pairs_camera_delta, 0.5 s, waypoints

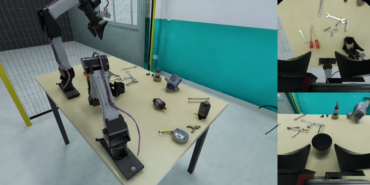R -139 -35 974, 64 -41 65, 77 35 -53, 87. L -274 -383 1014, 37 58 73, 62 43 -65, 87. Camera 529, 0 -85 -53

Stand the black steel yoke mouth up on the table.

R: position x=+12 y=+2 z=+19 rotation rx=+0.0 ry=-0.9 rz=-0.5 | L: position x=+0 y=+0 z=+0
